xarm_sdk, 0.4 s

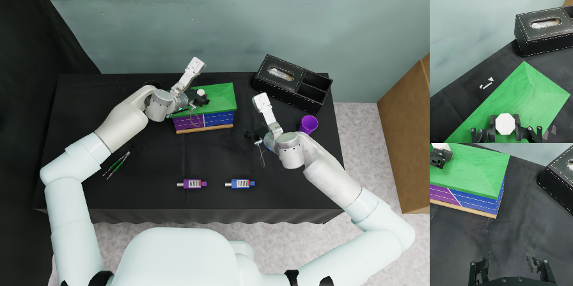R 486 -178 200, 59 24 -77, 38 -93 0, 55. L 625 13 197, 56 -43 -70, -61 -79 0, 26. Camera 46 -43 1177, 37 0 -93, 0 -100 -1
right.set_servo_cartesian([485.6, -177.7, 200.1, 179.7, -39.8, 22.4])
right.set_gripper_position(664)
left.set_servo_cartesian([625.0, 12.7, 196.6, -180.0, -45.2, -37.6])
left.set_gripper_position(313)

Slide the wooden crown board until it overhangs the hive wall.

right.set_servo_cartesian([485.5, -177.4, 200.4, 179.7, -39.8, 22.4])
right.set_gripper_position(673)
left.set_servo_cartesian([607.6, 25.9, 237.2, -180.0, -45.1, -37.6])
left.set_gripper_position(0)
